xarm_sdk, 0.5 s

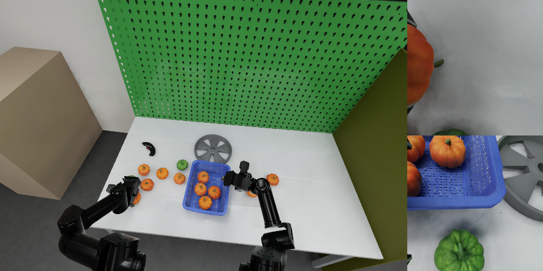R 539 -161 113, 37 36 -86, -6 -91 -41, 108. L 399 422 23, 7 -7 -99, 100 -2 8, 80. Camera -78 -29 1280, 64 4 -76, 10 -99 3
right.set_servo_cartesian([539.0, -161.0, 113.1, -154.5, -18.3, -12.3])
right.set_gripper_position(846)
left.set_servo_cartesian([399.1, 422.1, 22.7, 175.7, 4.2, 88.4])
left.set_gripper_position(630)

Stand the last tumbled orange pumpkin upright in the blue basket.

right.set_servo_cartesian([506.2, -150.4, 167.4, -144.2, -10.8, -10.3])
right.set_gripper_position(850)
left.set_servo_cartesian([399.1, 378.8, 95.6, 166.5, 1.9, 77.2])
left.set_gripper_position(309)
